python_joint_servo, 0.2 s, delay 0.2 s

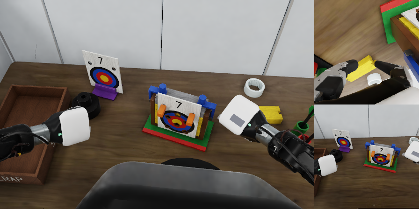R joints -34 -47 40 -24 -63 -5 35, 460 -189 115, 40 -14 -91, 61 78 15, 29, tips -5 117 183, -5 165 178, -14 122 115, -33 124 111, -52 128 109. L joints -45 70 -87 -12 69 6 10, 454 287 98, 58 27 -77, 25 -96 -15, 9, tips 9 130 175, 7 157 173, 17 123 114, 36 124 110, 55 128 108. Camera -3 21 815, 61 2 -79, 4 -100 0
right.servo_j([-0.589, -0.828, 0.699, -0.420, -1.101, -0.080, 0.605])
right.gripper.move(0.029)
right.move_thumb(-0.005, 0.117, 0.183)
right.move_index(-0.005, 0.165, 0.178)
right.move_middle(-0.014, 0.122, 0.115)
right.move_ring(-0.033, 0.124, 0.111)
right.move_little(-0.052, 0.128, 0.109)
left.servo_j([-0.794, 1.215, -1.527, -0.203, 1.206, 0.098, 0.181])
left.gripper.move(0.009)
left.move_thumb(0.009, 0.130, 0.175)
left.move_index(0.007, 0.157, 0.173)
left.move_middle(0.017, 0.123, 0.114)
left.move_ring(0.036, 0.124, 0.110)
left.move_little(0.055, 0.128, 0.108)

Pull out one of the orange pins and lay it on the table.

right.servo_j([-0.601, -0.620, 0.942, -0.516, -1.540, -0.134, 0.611])
right.gripper.move(0.036)
right.move_thumb(-0.005, 0.118, 0.183)
left.servo_j([-0.654, 1.338, -1.503, 0.006, 1.076, 0.149, 0.422])
left.gripper.move(0.000)
